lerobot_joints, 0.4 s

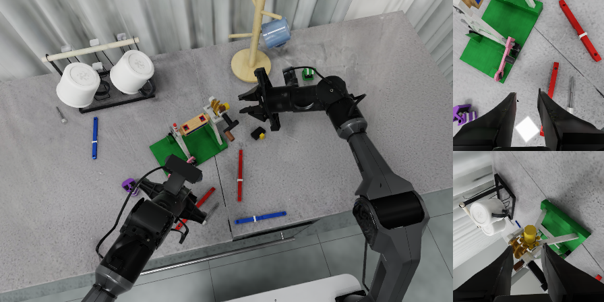R joints -2 124 -110 60 61 33, 525 -119 137, 39 78 -48, -56 -21 -80, 32. L joints -41 93 -78 8 50 -2, 339 69 104, 44 -17 -88, -64 -75 -17, 23. Camera 141 -2 759, 39 -7 -92, -20 -98 -1
{"right_j1.pos": -1.5, "right_j2.pos": 123.8, "right_j3.pos": -110.3, "right_j4.pos": 59.9, "right_j5.pos": 61.3, "right_j6.pos": 33.4, "right_grip.pos": 32, "left_j1.pos": -40.9, "left_j2.pos": 93.3, "left_j3.pos": -78.4, "left_j4.pos": 8.5, "left_j5.pos": 50.1, "left_j6.pos": -2.0, "left_grip.pos": 24}

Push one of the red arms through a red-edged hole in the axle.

{"right_j1.pos": -3.6, "right_j2.pos": 114.5, "right_j3.pos": -102.1, "right_j4.pos": 51.3, "right_j5.pos": 60.9, "right_j6.pos": 27.4, "right_grip.pos": 33, "left_j1.pos": -33.5, "left_j2.pos": 86.7, "left_j3.pos": -63.5, "left_j4.pos": -10.8, "left_j5.pos": 47.0, "left_j6.pos": 22.0, "left_grip.pos": 25}
